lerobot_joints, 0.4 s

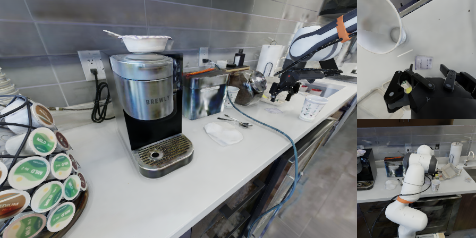R joints -30 32 9 -93 -5 126 5, 639 -265 67, 1 0 -100, 41 91 1, 88. Camera 328 606 370, 73 -47 -50, -54 -84 1
{"j1.pos": -29.9, "j2.pos": 32.1, "j3.pos": 8.9, "j4.pos": -93.3, "j5.pos": -5.5, "j6.pos": 126.5, "j7.pos": 4.6, "grip.pos": 99}

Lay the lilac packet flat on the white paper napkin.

{"j1.pos": -29.7, "j2.pos": 33.4, "j3.pos": 8.8, "j4.pos": -91.6, "j5.pos": -6.2, "j6.pos": 125.6, "j7.pos": 5.3, "grip.pos": 100}
